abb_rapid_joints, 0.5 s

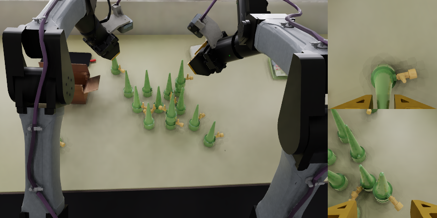R joints 2 104 79 -36 -39 -47, 426 -89 161, 36 64 -68, 87 -50 -1, 34. L joints -3 137 124 -62 16 45, 524 142 85, 24 -30 -92, -76 -65 1, 11. Camera -118 3 705, 58 -2 -81, 0 -100 2
T_ROB_R: MoveAbsJ [2.0,103.6,79.3,-35.8,-38.9,-46.7], vmax, fine, tool0;
T_ROB_R: g_MoveTo 34.1;
T_ROB_L: MoveAbsJ [-2.7,137.3,124.3,-61.8,16.4,44.7], vmax, fine, tool0;
T_ROB_L: g_MoveTo 11.0;

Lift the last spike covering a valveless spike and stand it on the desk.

T_ROB_R: MoveAbsJ [3.7,105.4,78.3,-30.8,-37.7,-44.5], vmax, fine, tool0;
T_ROB_R: g_MoveTo 33.6;
T_ROB_L: MoveAbsJ [-2.7,137.2,124.3,-61.8,16.3,44.7], vmax, fine, tool0;
T_ROB_L: g_MoveTo 41.8;
